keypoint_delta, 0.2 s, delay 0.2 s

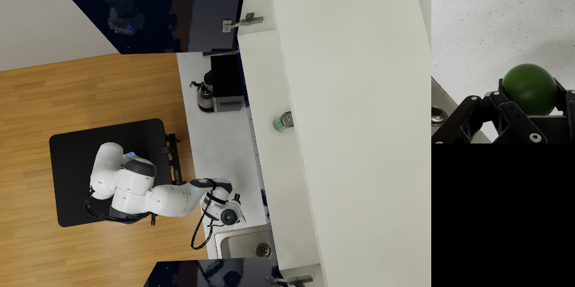R 115 1252 -261, 15 99 -4, 31 -1 95, 55. Camera 1394, 0 100 7, 100 0 0

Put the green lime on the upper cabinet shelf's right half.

R459354550541494536508495462
